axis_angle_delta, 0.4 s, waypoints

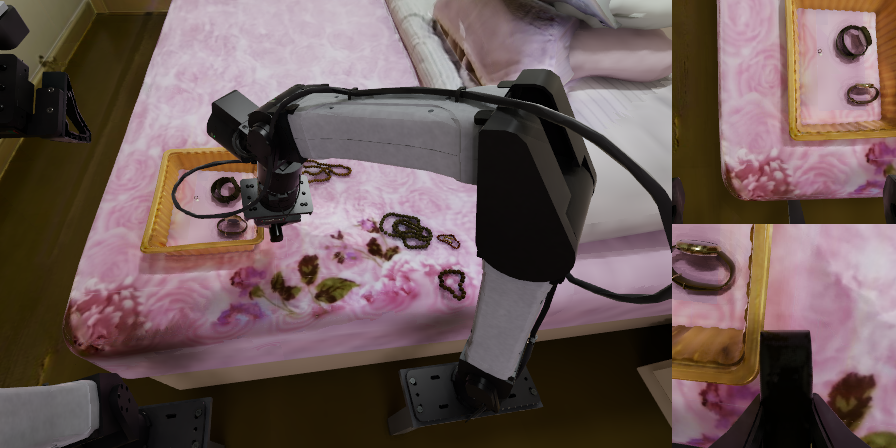R 286 38 110, 22 12 -97, 11 -99 -9, 21. L 273 288 313, 46 -2 -89, -2 -100 2, 98. Camera -68 14 569, 59 -14 -80, -14 -99 7

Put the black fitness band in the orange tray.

right position: 6.9 13.2 -1.4; rotation: 0.65 -0.69 0.31 9.9; gripper: 1.7
left position: 0.0 0.0 0.0; gripper: 9.8
